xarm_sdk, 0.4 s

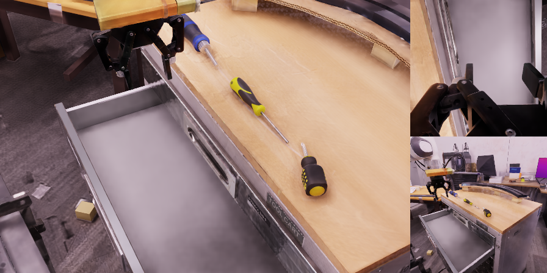R 454 114 70, 6 -14 -99, -97 22 -9, 61. Camera 189 -477 539, 39 62 -68, 85 -53 0
arm.set_servo_cartesian([454.5, 114.5, 70.1, -175.1, -6.9, -103.5])
arm.set_gripper_position(593)

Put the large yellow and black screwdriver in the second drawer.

arm.set_servo_cartesian([528.3, 85.0, 69.7, -178.2, -4.4, -98.4])
arm.set_gripper_position(591)
